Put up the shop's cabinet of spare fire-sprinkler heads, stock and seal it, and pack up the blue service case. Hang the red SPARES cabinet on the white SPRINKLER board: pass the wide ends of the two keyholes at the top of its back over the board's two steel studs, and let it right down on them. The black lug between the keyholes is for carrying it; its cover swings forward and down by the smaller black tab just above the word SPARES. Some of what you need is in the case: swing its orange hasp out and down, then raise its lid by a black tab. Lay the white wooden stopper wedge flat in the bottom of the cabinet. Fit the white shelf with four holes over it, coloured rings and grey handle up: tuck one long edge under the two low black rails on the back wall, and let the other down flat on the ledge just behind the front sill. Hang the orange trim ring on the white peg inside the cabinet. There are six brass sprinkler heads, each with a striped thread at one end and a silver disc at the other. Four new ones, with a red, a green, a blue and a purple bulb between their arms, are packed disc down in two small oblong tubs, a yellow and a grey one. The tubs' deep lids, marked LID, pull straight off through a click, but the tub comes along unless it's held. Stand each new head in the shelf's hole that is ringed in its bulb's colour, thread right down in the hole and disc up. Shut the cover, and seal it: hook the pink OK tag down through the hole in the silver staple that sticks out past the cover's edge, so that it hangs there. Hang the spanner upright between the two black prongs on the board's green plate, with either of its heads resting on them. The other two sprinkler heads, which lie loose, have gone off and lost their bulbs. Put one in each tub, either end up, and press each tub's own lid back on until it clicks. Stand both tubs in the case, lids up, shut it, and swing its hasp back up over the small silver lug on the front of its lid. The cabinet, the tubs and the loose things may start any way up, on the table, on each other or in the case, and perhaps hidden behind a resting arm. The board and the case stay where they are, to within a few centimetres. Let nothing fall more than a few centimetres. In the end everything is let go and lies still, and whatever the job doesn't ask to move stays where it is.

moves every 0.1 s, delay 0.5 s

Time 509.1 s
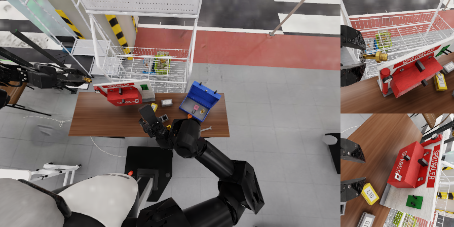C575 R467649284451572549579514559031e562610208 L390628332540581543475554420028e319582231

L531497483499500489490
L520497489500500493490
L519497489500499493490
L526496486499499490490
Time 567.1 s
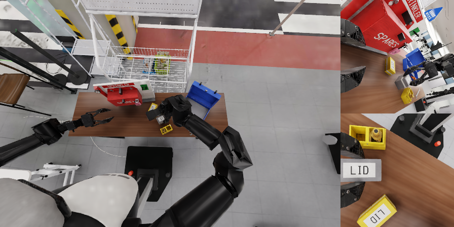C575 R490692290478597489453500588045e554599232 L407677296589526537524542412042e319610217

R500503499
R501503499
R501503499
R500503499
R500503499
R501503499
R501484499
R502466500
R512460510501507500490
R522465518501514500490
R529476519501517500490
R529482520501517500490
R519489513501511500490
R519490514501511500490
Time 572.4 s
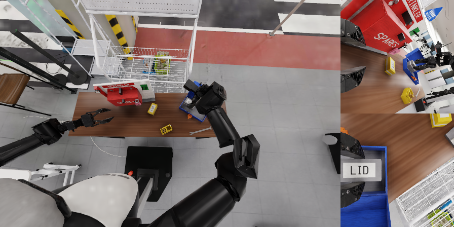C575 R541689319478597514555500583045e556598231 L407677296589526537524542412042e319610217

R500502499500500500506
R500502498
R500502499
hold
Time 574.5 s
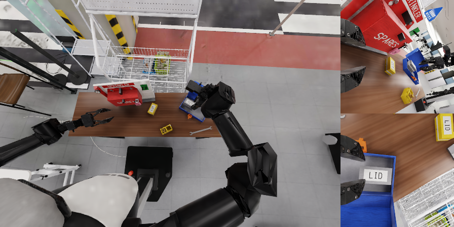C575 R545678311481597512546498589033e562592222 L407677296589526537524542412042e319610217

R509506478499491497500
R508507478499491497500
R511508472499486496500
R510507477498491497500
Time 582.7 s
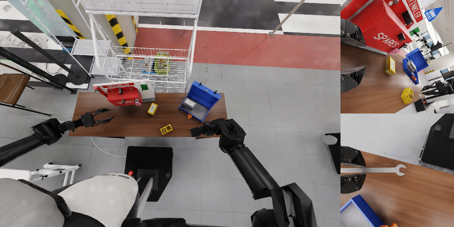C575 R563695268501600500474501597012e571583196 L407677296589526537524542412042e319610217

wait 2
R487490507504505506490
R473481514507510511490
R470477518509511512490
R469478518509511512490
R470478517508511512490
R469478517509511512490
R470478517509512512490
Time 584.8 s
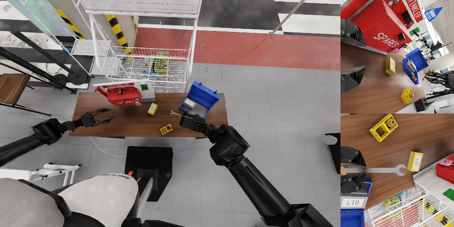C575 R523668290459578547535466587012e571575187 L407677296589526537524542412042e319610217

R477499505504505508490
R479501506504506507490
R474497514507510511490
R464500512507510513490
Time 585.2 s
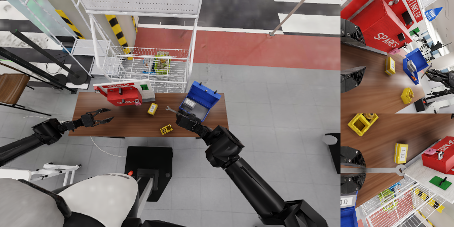C575 R515664296457568559550464578012e571576188 L407677296589526537524542412042e319610217

R467503512507511513490
R465505511507510513490
R467507512507510513490
R466508512507510513490
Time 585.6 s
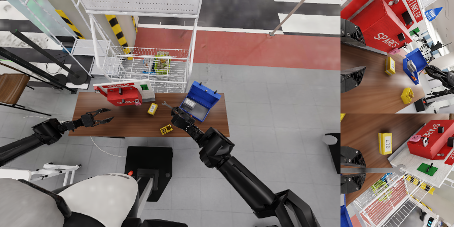C575 R505661301456555571565465568012e571580192 L407677296589526537524542412042e319610217

R467510513506511513490
R466511513506511513490
R467510513507511513490
R469510511507510512490
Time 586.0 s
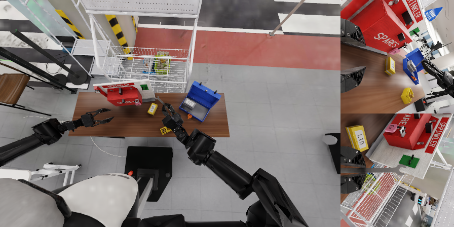C575 R492660308460537584581471551012e569591202 L407677296589526537524542412042e319610217

R475508510506508509490
R480507508504506508490
R489504505502504504490
R491504503502503503490
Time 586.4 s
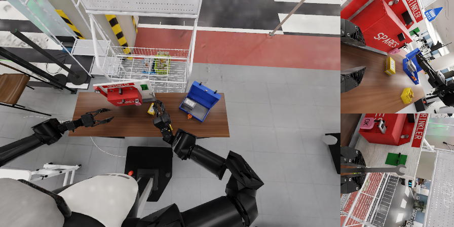C575 R479662315470520594593483533012e561607212 L407677296589526537524542412042e319610217

R491503505503504504490
R489504503502504504490
R491503503502503503490
R492502503502502503490
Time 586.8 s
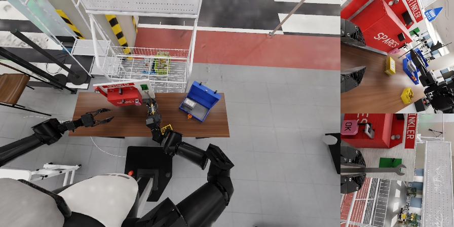C575 R471664318478510597597492523012e551620218 L407677296589526537524542412042e319610217

R493503503501502503490
R494502502501503503490
R493502502502503502490
R495502501
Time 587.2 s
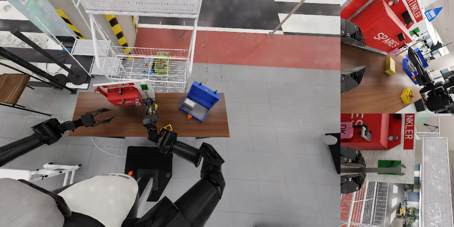C575 R468665320482505598598496518012e546625220 L407677296589526537524542412042e319610217

R498502500
hold
hold
hold
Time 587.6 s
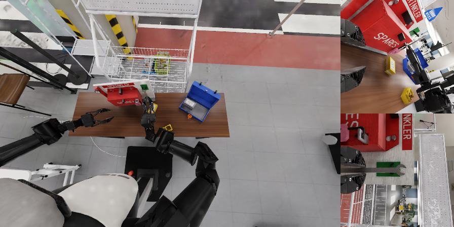C575 R466665322485503599599499515012e543628221 L407677296589526537524542412042e319610217

R498501504
R498502508500500501490
R498502510
R499501510
R498501509
R499501509
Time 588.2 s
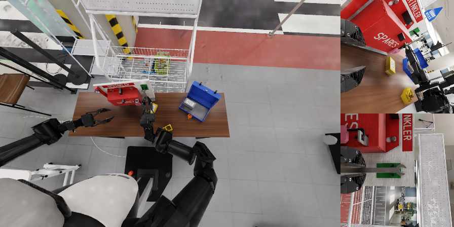C575 R465665322486502599599499514012e541630221 L407677296589526537524542412042e319610217

R499500505
R499500505
R498502506
R499501505
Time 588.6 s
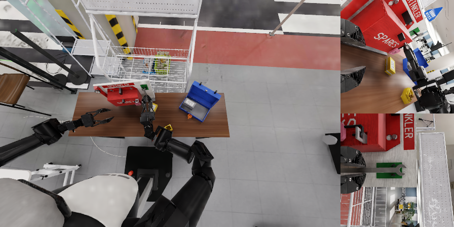C575 R464667326486502599599500514012e539631222 L407677296589526537524542412042e319610217

R499503503
R499505503
R499504502
R500503500
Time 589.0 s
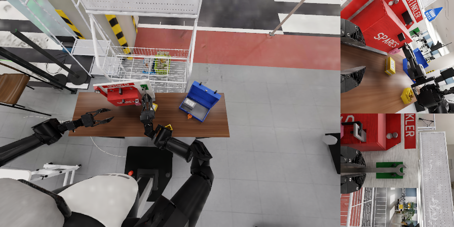C575 R464667328486502599599500514012e537631223 L407677296589526537524542412042e319610217

hold
hold
hold
R499501499500500500514
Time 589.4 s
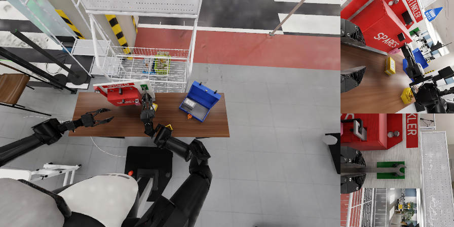C575 R464669330486502599599500514012e536632224 L407677296589526537524542412042e319610217

R499501499500500500512
R500500500500500500509
hold
hold
hold
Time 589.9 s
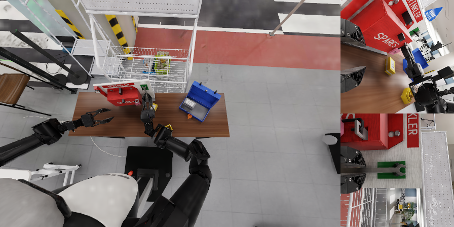C575 R464669330486502599599500514013e536632224 L407677296589526537524542412042e319610217

hold
R501500489
R503500480
R503502478
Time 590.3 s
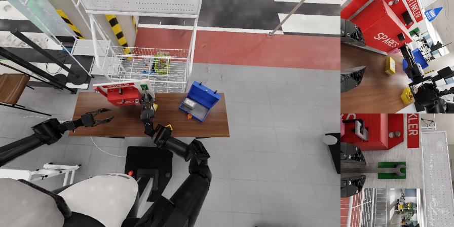C575 R464669329486502599599500514022e536632223 L407677296589526537524542412042e319610217

R501502487
R500501490
R502501489
R502502488
R501502490
R501502491
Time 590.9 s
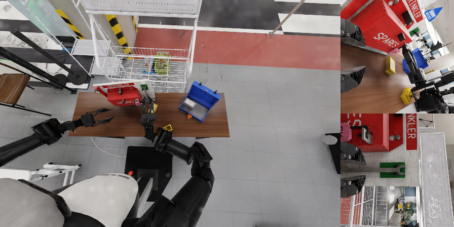C575 R465668323486502599599500514022e539632221 L407677296589526537524542412042e319610217

R501502491
R501501491
R501501493
R501502496
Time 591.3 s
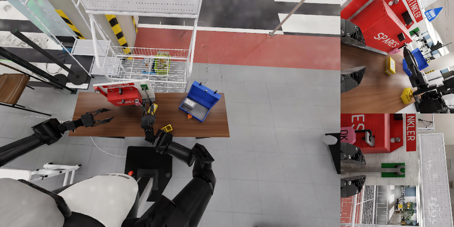C575 R465668320486502599599500514022e540632219 L407677296589526537524542412042e319610217

R500502498
R500501498
R500501498
hold
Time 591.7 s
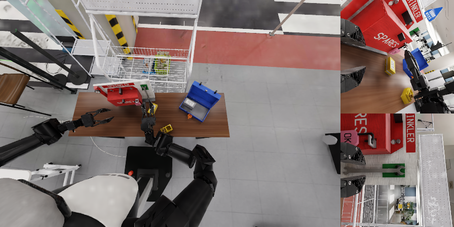C575 R465668316486502599599500514022e541631218 L407677296589526537524542412042e319610217

hold
hold
hold
R501499493494496496540
R501498485489491492540
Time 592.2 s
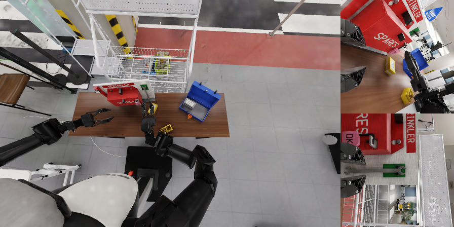C575 R466668316486502599599500514022e543630217 L407677296589526537524542412042e319610217

R501491484488489491540
R500491483488489491540
R500490484489489491538
R501491484488489491526
R501491486488489491513
R501491489489489491505
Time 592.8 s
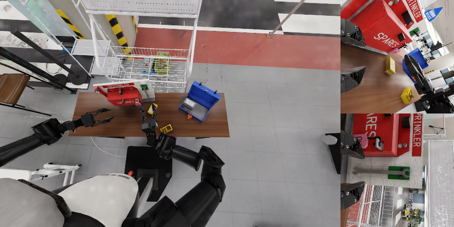C575 R466669312479515597597494522055e549624216 L407677296589526537524542412042e319610217

R501494493489489491500
R502496496489489490500
R503498499490489490500
R502500502490490491500
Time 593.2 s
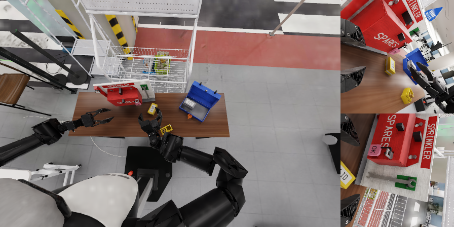C575 R467669303466540585590487542097e560609215 L407677296589526537524542412042e319610217

R504504506489490491500
R502505509489489491500
R504509513489490490500
R503511514489490490500
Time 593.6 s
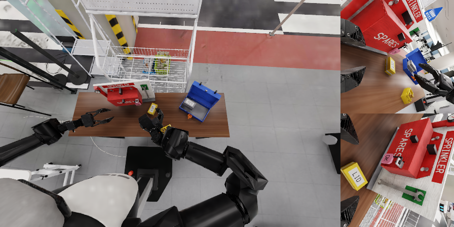C575 R468670298461560569579484559098e563600217 L407677296589526537524542412042e319610217

R503513516489490491500
R503515518489490491500
R504516516489491491500
R502513514491493492500
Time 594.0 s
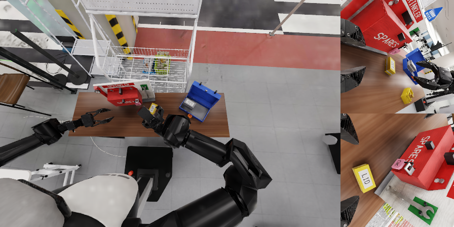C575 R470675299461578550566486574098e559596225 L407677296589526537524542412042e319610217

R502511512493494494500
R501505507496497497500
R502504506497498497500
R501505504496496497500
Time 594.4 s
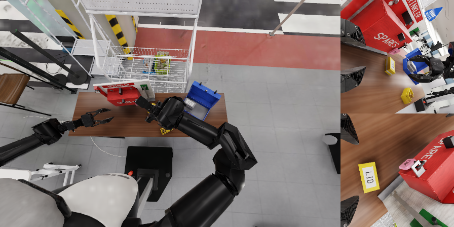C575 R471683304467590529553492585098e551595238 L407677296589526537524542412042e319610217

R500505505496496497500
R501505505496497497500
R500505505497497497500
R501505505497497497500
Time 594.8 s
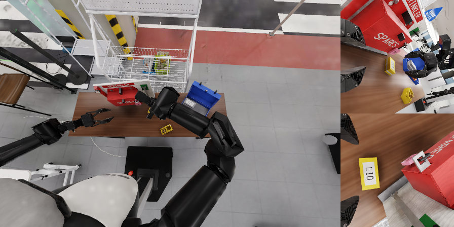C575 R472686307471594520547496588098e544594245 L407677296589526537524542412042e319610217

R500503504497498498500
R500500503
R499499502
hold
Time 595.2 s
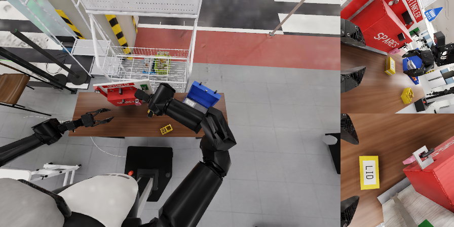C575 R473689309474596513542499591098e540593249 L407677296589526537524542412042e319610217

R498499501
R498499501
hold
hold
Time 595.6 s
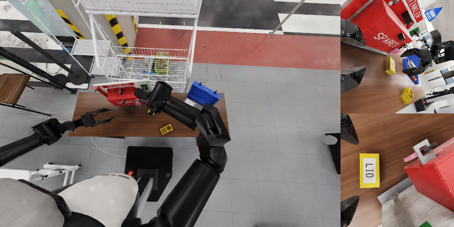C575 R473690309476597511541500591098e537592251 L407677296589526537524542412042e319610217

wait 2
R497510501
R494518502
R495522500499499499500
R498514500
R498511499
R498511500
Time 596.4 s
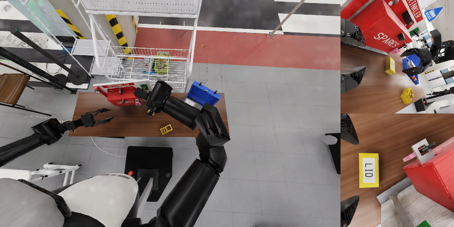C575 R472690311476596511540500591098e536593251 L407677296589526537524542412042e319610217

R498511499
R498510500
R498508500
R499508499
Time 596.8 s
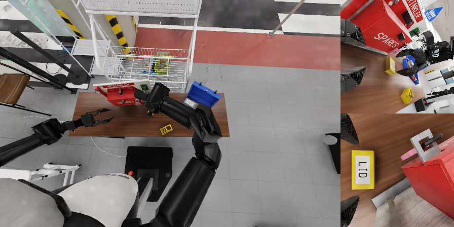C575 R471697311476597511540500592098e533596253 L407677296589526537524542412042e319610217

R499508499
R499508499
R499505499500500500460
R500503499500500500460
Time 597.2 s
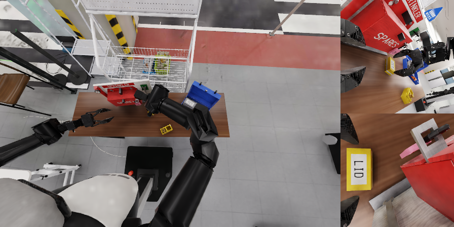C575 R470700311476597510540500592098e532597253 L407677296589526537524542412042e319610217

R500502499500500500460
R500501499500500500460
R501501499500500500460
R501501499500500500460
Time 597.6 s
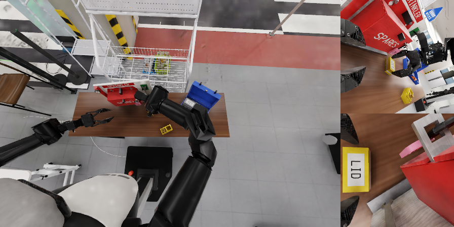C575 R469702311476597510539500592094e531599253 L407677296589526537524542412042e319610217

hold
hold
hold
hold
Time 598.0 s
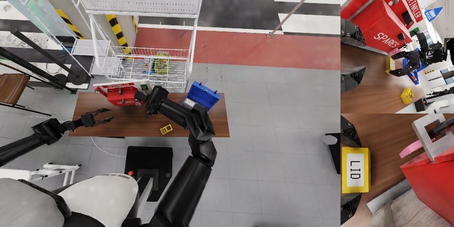C575 R469702311476597510539500592083e531598253 L407677296589526537524542412042e319610217

R501484499
R501466499
R505456495502505500490
R511458485502509501490
R515469477500510501490
R515477477500511501490
R513482477501510501490
R515485477501510500490
